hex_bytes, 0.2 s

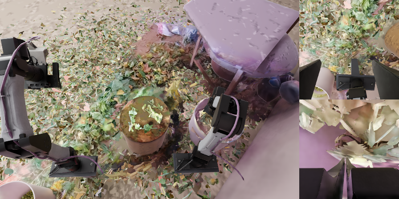R 385 954 482, 32 93 18, -66 36 -66, 2. L -422 617 422, -3 87 49, 100 1 6, 87. Camera 1218, 1 86 50, 100 -2 0

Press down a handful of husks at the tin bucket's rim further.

8007FF807800800800FA3800800800800800800000
